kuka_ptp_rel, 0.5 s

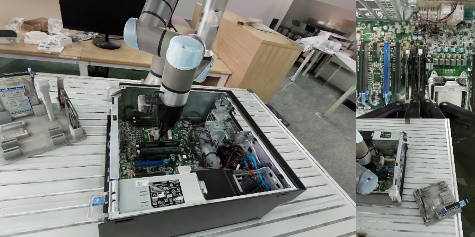R joints 60 -91 134 -135 -91 -119, 393 -74 63, 0 0 -100, -100 1 0, 1. Camera 769 -226 506, -69 34 -63, 25 94 23

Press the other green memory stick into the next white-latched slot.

PTP_REL {A1 -0.04, A2 0.25, A3 0.29, A4 -0.55, A5 0.00, A6 -0.04}
GRIP(0.2)
